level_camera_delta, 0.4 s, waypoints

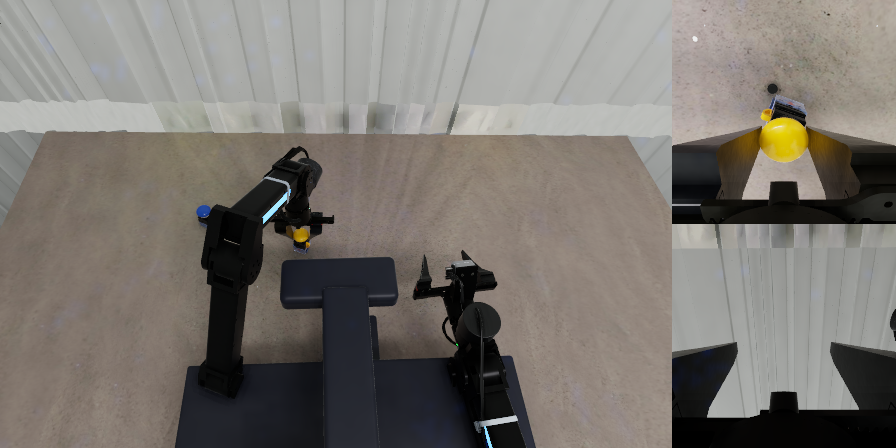R 228 789 425, -13 2 99, -99 -2 -13, 84. L -97 914 556, -1 100 -1, -100 -1 3, 40. Camera 1023, -1 84 55, 100 1 0

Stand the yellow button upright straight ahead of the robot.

R500500500 L581517505499536500460
